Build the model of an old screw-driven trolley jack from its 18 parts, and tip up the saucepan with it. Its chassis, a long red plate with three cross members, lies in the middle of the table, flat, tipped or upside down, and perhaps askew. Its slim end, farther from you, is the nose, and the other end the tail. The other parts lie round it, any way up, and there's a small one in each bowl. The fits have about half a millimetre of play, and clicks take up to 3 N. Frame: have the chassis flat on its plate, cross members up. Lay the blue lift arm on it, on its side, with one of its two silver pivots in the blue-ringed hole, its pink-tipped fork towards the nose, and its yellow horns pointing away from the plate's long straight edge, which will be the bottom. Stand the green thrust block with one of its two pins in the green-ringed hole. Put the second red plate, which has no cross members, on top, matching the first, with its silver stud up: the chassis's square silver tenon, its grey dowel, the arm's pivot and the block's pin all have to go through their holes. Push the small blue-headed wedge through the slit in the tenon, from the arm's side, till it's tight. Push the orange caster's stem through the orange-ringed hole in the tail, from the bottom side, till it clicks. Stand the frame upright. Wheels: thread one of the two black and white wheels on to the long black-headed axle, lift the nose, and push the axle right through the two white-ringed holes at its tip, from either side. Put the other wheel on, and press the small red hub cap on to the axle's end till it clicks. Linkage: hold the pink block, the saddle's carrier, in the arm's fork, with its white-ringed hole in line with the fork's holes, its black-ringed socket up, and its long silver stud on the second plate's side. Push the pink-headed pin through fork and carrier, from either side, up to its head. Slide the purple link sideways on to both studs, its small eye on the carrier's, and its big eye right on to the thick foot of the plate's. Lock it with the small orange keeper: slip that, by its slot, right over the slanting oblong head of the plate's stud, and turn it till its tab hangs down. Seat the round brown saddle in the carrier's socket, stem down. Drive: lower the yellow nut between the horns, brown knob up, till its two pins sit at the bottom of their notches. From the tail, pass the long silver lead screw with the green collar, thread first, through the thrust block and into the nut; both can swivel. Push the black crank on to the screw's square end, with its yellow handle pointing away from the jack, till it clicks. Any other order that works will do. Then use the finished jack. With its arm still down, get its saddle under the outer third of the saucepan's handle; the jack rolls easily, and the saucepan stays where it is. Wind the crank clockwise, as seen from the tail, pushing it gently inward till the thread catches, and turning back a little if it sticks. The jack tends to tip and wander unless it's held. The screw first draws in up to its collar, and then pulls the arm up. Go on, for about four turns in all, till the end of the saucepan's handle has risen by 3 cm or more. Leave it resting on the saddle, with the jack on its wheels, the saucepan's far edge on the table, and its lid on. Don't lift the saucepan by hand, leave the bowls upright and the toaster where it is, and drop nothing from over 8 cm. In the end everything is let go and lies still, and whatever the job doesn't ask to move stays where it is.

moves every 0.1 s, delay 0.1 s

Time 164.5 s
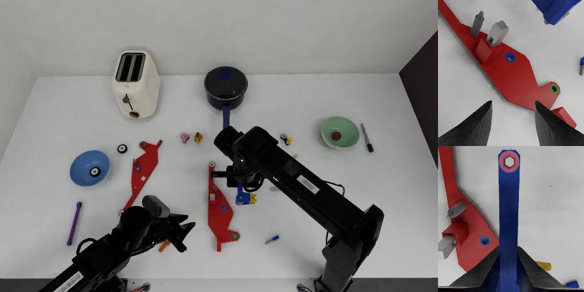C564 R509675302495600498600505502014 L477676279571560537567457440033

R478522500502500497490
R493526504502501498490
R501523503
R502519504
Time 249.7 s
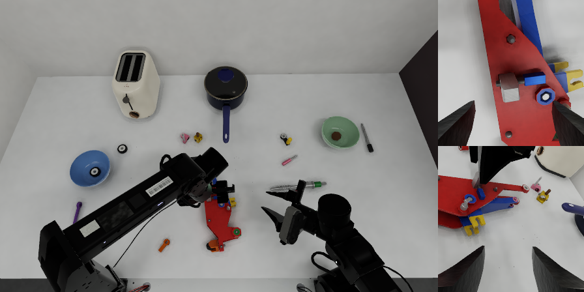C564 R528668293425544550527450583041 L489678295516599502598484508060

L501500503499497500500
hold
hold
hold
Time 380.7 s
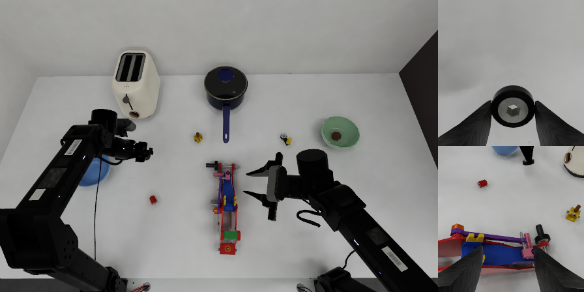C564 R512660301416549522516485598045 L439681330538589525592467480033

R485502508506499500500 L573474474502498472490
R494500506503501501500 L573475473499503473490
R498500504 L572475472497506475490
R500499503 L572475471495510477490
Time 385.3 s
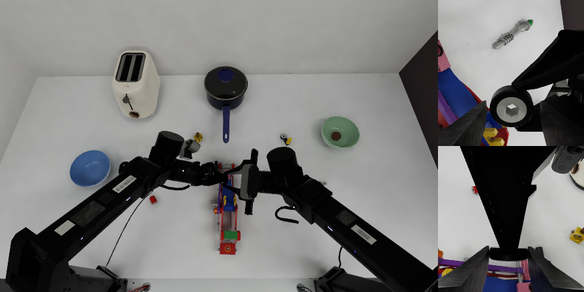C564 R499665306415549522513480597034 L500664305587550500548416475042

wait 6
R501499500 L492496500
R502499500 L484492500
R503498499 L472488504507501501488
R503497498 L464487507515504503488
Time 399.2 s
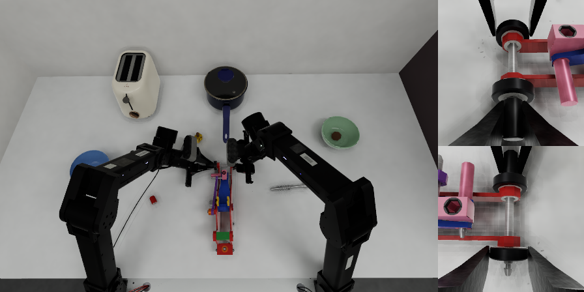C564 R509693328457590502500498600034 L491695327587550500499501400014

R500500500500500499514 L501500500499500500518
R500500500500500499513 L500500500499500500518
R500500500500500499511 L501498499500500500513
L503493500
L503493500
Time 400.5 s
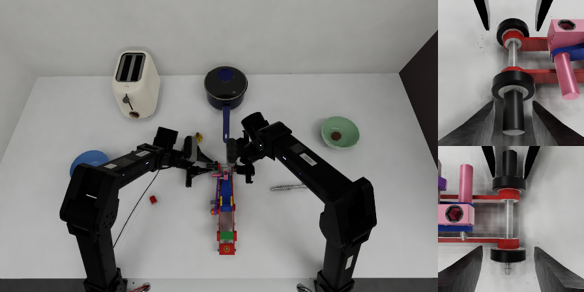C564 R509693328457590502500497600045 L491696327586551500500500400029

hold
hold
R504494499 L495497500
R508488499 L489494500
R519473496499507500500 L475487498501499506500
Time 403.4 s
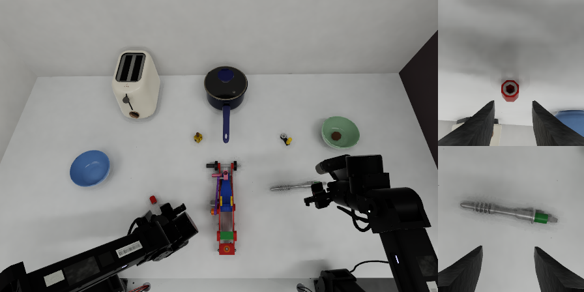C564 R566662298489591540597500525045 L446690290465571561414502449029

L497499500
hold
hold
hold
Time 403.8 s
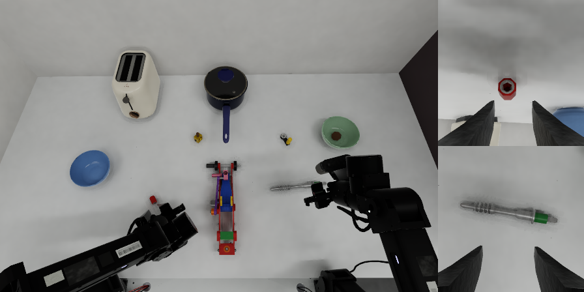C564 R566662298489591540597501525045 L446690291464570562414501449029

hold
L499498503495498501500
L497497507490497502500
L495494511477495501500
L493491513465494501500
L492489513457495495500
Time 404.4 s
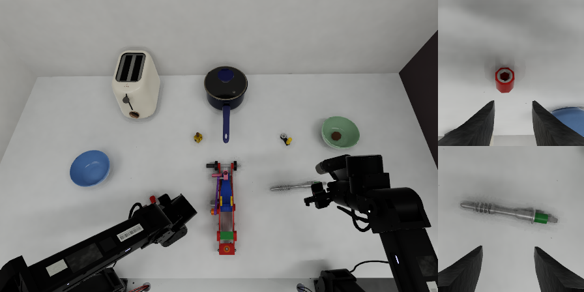C564 R566662298489591540597501525045 L444687295459579545418490444029

L491490509453497490500
L492491506455498481500
L495492503457497475500
L498495501463497468500
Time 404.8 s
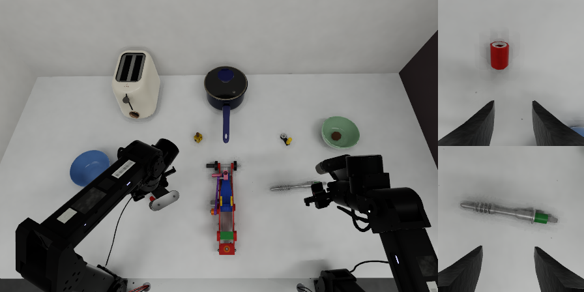C564 R566662298489591540597501525045 L439682303477597488419474447029

L501498500468496463500
L505507496477496465500
L508515493484496469500
L510516492491498481500
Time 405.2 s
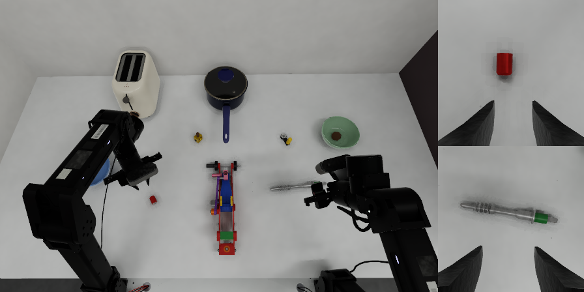C564 R566662298489591540597501525045 L438685304518590460416493446029

L509515493496500491500
L506509496498500497500
L505504498
L504501497
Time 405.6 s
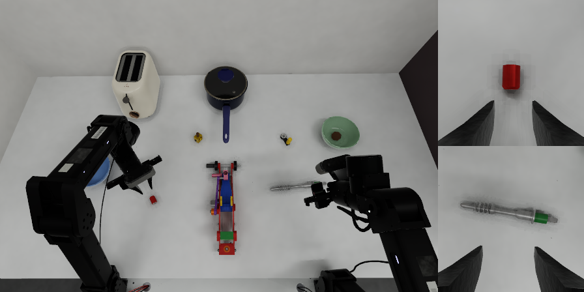C564 R566662298489591540597501525045 L439688303524588458416498447029

L503501497
L504501497
L503501497
L503500497
L502500498
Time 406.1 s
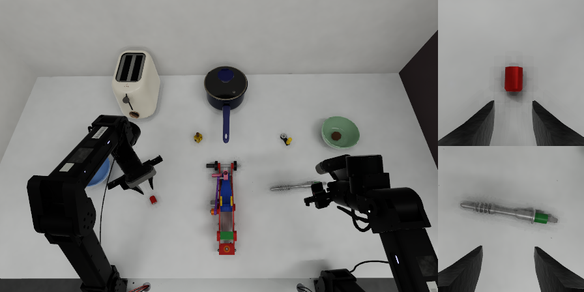C564 R566662298489591540597501525045 L440688303525587458416498446029

L501500498
hold
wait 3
L501499497503502503500
L503499495506503507500
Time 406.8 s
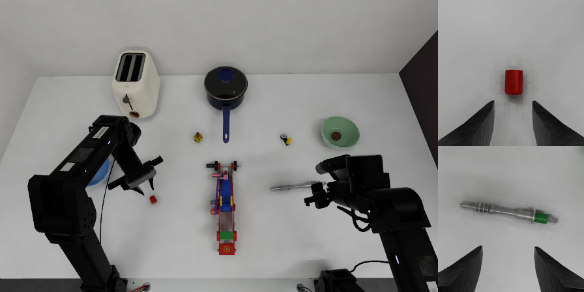C564 R566662298489591540597501525045 L440689302525586456416497446029

L504499494516505515500
L504499494524505520500
L503499496532503521500
L503499499537501520500
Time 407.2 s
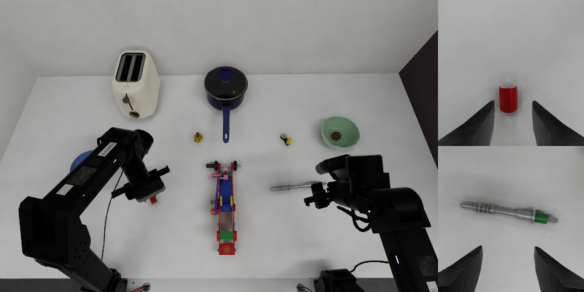C564 R566662298489591540597501525045 L443688297505596473413491452029

L503498502535499514500
L504497504532498508500
L504497505524498504500
L504496505517498501500
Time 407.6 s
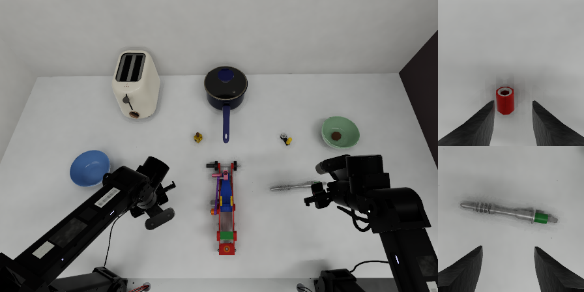C564 R566662298489591540597501525045 L444689293487598514413495451029

L503496506510498500500
L502496506506499500500
L502497507504500499500
L501497506504500499500
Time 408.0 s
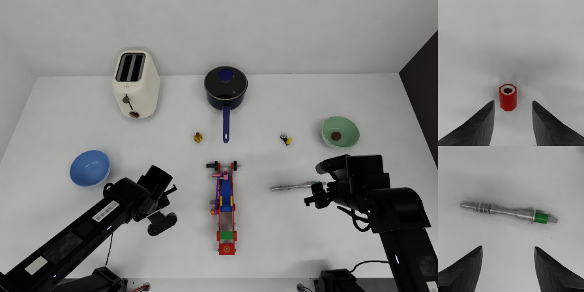C564 R566662298489591540597501525045 L445688293486597519414498449029

L501497506503500499500
L501497506503500499500
L501497505
L501498504
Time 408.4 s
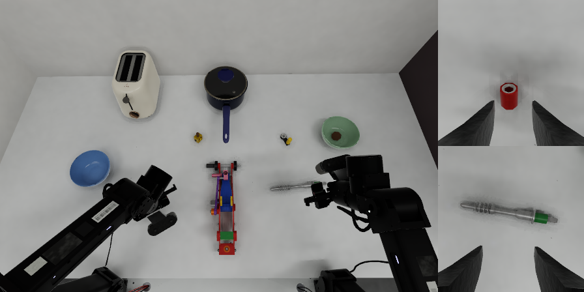C564 R566662298489591540597501525045 L445688294487597521414499449029

L501498502
L500499502
L500499501
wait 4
L500504501
L499508502499500499500
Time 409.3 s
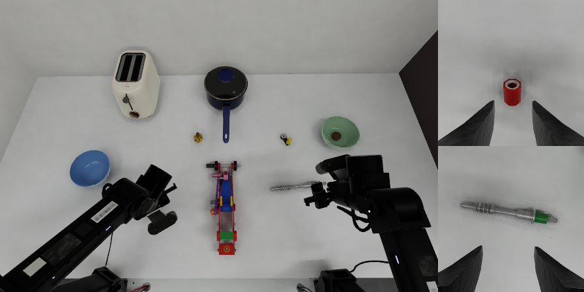C564 R566662298489591540597501525045 L445688294487597522414500449029

L498512503
L498514501
L500513501
L500511500
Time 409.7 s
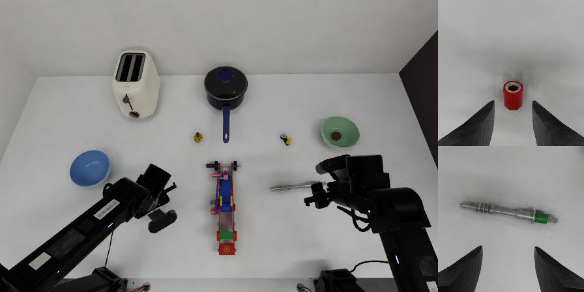C564 R566662298489591540597501525045 L444691296487597522414500449029

L500508499
L499508499
L499509499
L499509499
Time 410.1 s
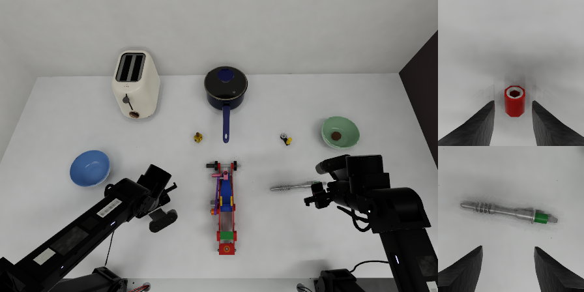C564 R566662298489591540597501525045 L444694297487597522414500449029

L499507499
L500506498
L500505498
L500505497
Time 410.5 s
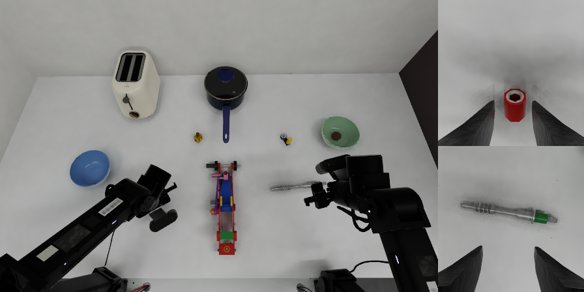C564 R566662298489591540597501525045 L444695297487597522414500449029

L500505497498500499471
L500504497498500499471
L500504497498500500484
L500504497498500500484
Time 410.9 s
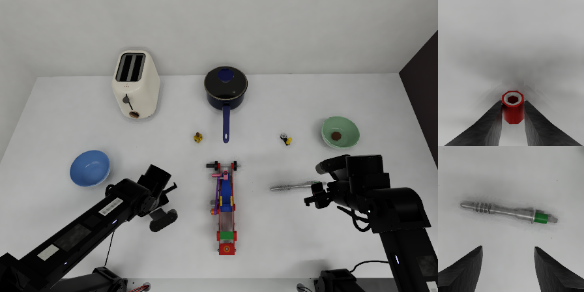C564 R566662298489591540597501525045 L444695297488597522414500449017

L499504497498500500484
L500503497
L500503498
L500503498
L500503498
L500503498
L500503498
L500503498
L500503498
L500503498
L500503498
L500503498
L500503498
L500503498
R491499504501495501483 L500495498499499499490
R482499508501490502483 L500487498
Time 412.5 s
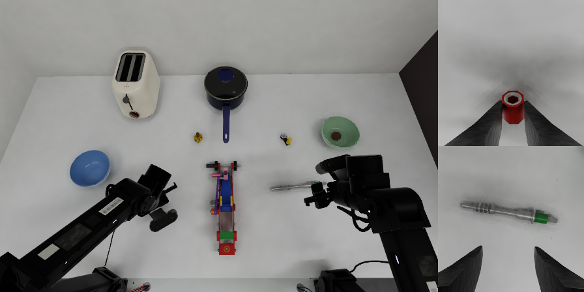C564 R565662299489591540597501526039 L444695297488597521414500449017

R459496518503479505490 L502480500507487494490
R443493527505470508500 L504476504515475489490
R431490533508464512500 L508478507519465484490
R427489535510461514500 L510482509520461480490
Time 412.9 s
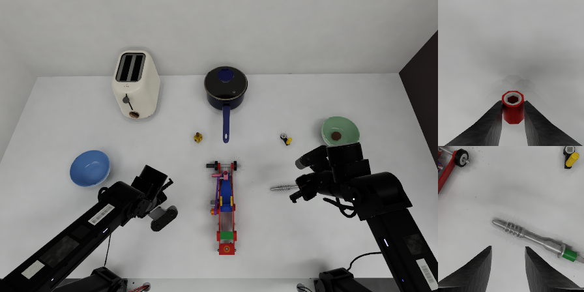C564 R549661306470588537585506552029 L445689297492595529426514435017

R424488535513459516500 L512483512520461475490
R423488534515458517500 L514483514520461472490
R423490532518457519500 L516484515519462469490
R424492530519457521500 L516484516518463467490
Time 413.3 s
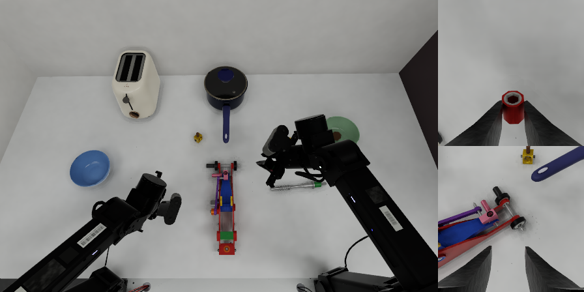C564 R517657321433571523540508591029 L450684300501586551478550416017

R434499521517464519500 L516484516516464464490
R443505513515470517500 L516483517516465462490
R461507506509483510500 L517482517514467460490
R475508503504493505500 L518481517514469459490
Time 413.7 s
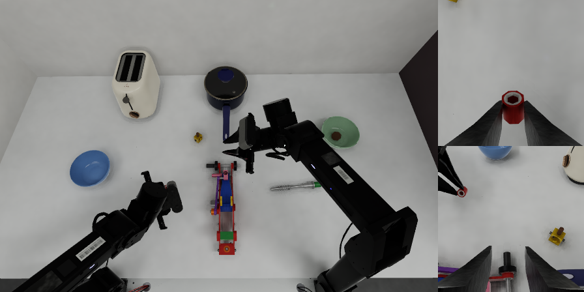C564 R496659327415552504502495600029 L456681305510573567536560429017

R488504501 L518481517513471457490
R495504500 L517481518512472455490
R499504500 L518480518510474453490
R499504500 L518480518510475452490
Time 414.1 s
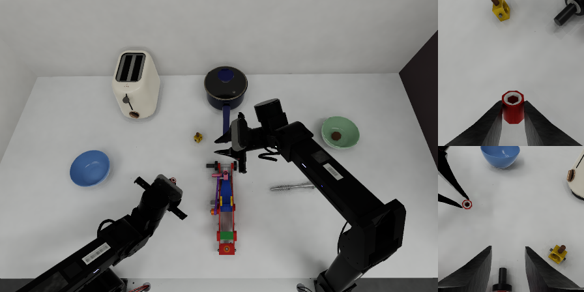C564 R493659328414551505501492600029 L462678309519557580582536455017

R499504500 L518479517509477451490
R499504500 L518478517508479450490
R499503499 L518478517507481449490
L517478517507483449490
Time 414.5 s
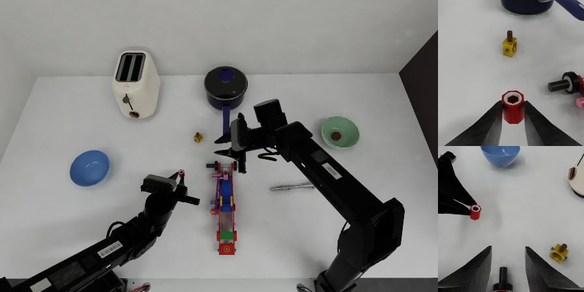C564 R493660328414551504501493600029 L469675315525539589597484480017

L517477517506485448490
L518476517505486447490
L519476516505489447490
L519474517505490448490
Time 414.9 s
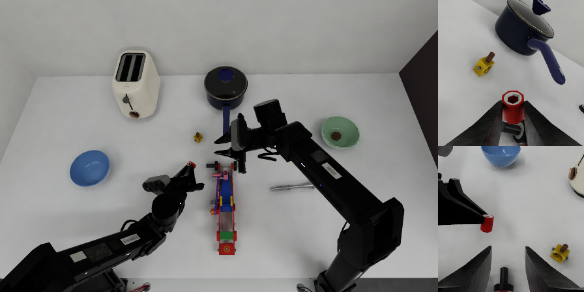C564 R493660328414551504501494600029 L475672320527523593578437492017

L518473516504493454490
L515475514503495460490
L511481510503497471490
L507485507502497480490
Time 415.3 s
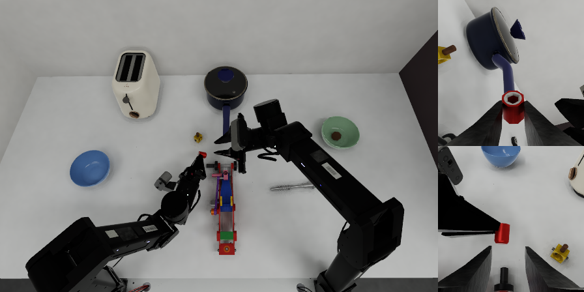C564 R493660328414551504501494600029 L483666325528506596537407495017

L503489504502498489490
L500492502502498495490
L499494501502498498490
L498493501502498498490
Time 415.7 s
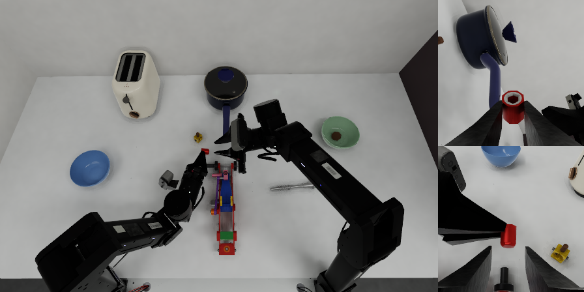C564 R493660328414551504501494600029 L484665327528502596526404495017

L498494500502498498490
L499494500
L499495500
L499497500
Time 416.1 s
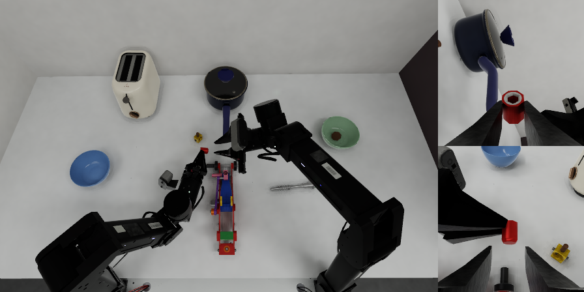C564 R493660328414551504501494600029 L484664327526501597525403494017

hold
hold
R497502501
R494504501499500499500
R490505502499499498500
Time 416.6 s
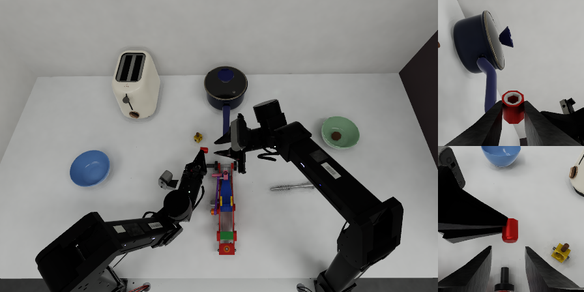C564 R492661327414551503501495600029 L484663327526500597525403494017

R489505503
R492505503
R493504503
R493502504
